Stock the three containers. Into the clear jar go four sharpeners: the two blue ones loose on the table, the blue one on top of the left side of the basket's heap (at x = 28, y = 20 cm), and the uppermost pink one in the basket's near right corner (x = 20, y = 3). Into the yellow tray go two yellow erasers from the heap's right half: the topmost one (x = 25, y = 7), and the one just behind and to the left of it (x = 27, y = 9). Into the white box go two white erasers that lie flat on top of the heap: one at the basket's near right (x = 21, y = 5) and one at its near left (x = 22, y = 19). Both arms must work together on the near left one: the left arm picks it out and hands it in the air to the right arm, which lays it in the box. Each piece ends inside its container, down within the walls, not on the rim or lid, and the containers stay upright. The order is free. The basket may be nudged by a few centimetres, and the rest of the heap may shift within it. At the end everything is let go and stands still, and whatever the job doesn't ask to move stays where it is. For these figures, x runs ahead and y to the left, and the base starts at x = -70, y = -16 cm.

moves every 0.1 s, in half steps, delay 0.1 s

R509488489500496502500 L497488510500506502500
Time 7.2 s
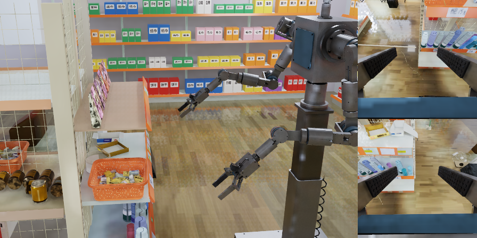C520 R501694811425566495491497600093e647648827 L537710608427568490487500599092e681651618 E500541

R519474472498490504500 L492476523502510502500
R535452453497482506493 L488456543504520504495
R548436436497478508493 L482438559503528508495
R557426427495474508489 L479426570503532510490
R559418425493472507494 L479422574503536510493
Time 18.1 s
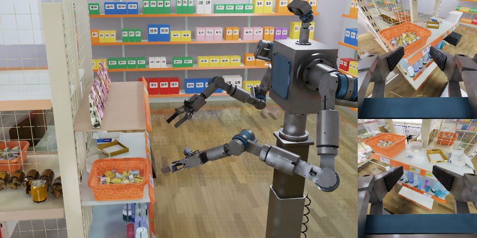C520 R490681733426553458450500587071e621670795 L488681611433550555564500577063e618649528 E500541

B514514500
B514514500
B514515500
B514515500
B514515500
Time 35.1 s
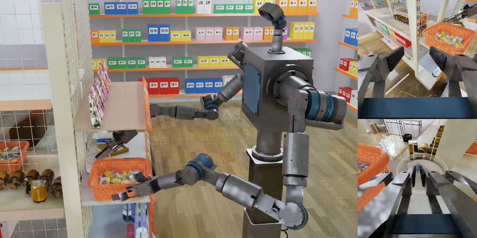C520 R402703678426556462455501589011e545663732 L446681562433550555564500577063e576649478 E500541

R488508495
R496502498
R500502498502500498514
R500502500502500498510
R500500500500500500506
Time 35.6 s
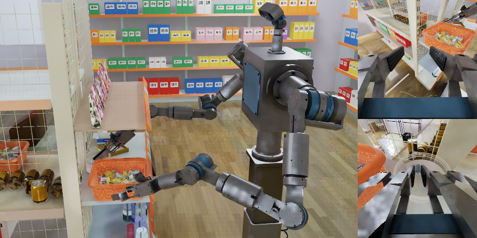C520 R401704677426556463455500589021e543661731 L446681562433550555564500577063e576649478 E500541

hold
hold
hold
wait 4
R511490507500500502500
R525478512497500506500
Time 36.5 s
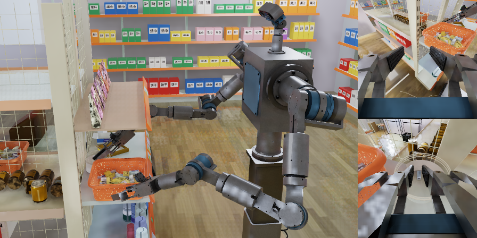C520 R401701676426555462454500589021e545662732 L446681562433550555564500577063e576649478 E500541

R544464524497500506500
R557452531497502506500
R567462534500504498500
R573470533503506492500
R588498528508516477509
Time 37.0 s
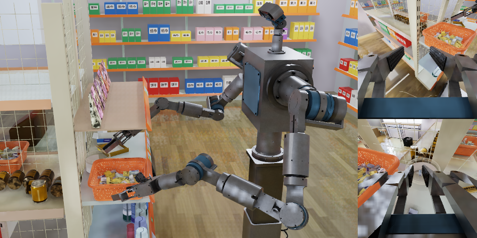C520 R416690683424554463457501590021e554666737 L447681561433550555564500577063e577649478 E500541

R600518527514528463509
R594522523515530463513
R591524520513526465509
R563520512510520475509
R537520507508516481505
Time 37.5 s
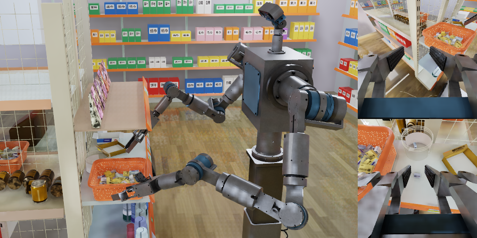C520 R440697690440579488481501598037e554667732 L446681562433550555564500577063e576649478 E500541

R510528501503508490500
R492538497
R486536499
R484530497
R490514497
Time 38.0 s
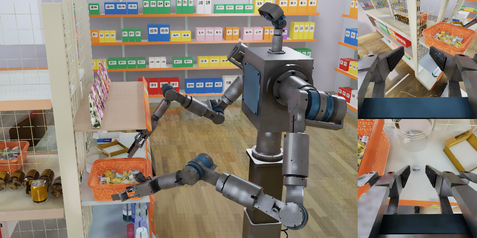C520 R439705689443581491485500599039e553667728 L446681561433550555564500577063e577649478 E500541

R496504500
hold
hold
R492514495500500498500
R483528490500502496500
R483530492
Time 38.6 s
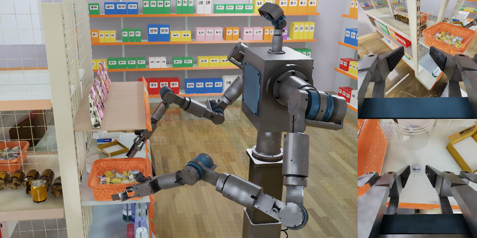C520 R438709689444583491485500599039e552667727 L446681562433550555564500577063e576649478 E500541

R486526495
R490526497
R492526497
R496516498
R500504500
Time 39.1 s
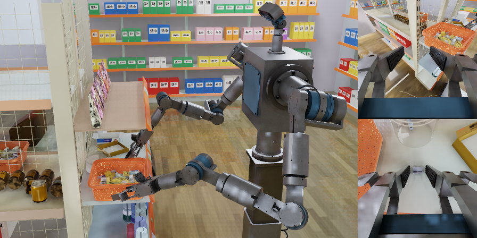C520 R435714688444583491486501599039e552667726 L446681561433550555564500577063e577649478 E500541

R500500500500500500495
R500500500500500500495
R500500500500500500490
R500500500500500500490
R500500500500500500490
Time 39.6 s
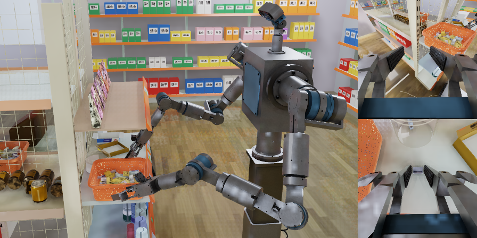C520 R435714688444583491485501599027e552667726 L446681561433550555564500577063e577649478 E500541

R500502500500500500490
R500502500500500500490
R500500500500500500495
R500500500500500500495
R504490500500500500495
